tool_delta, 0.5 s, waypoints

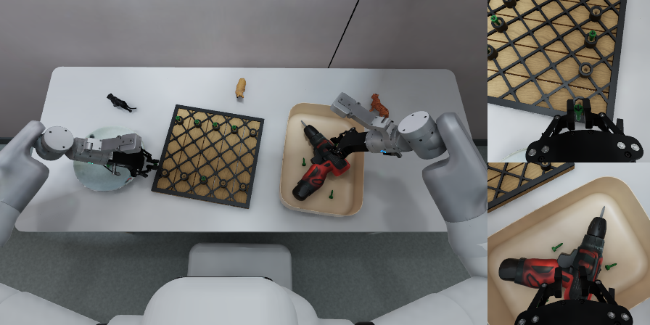R 258 737 302, -41 87 29, 58 0 82, 21. L -257 809 265, 71 70 4, 8 -2 -100, 11. Camera 909, 1 95 32, 100 -1 0

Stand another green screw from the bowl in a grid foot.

R500500500500500500499 L538524570494550506497
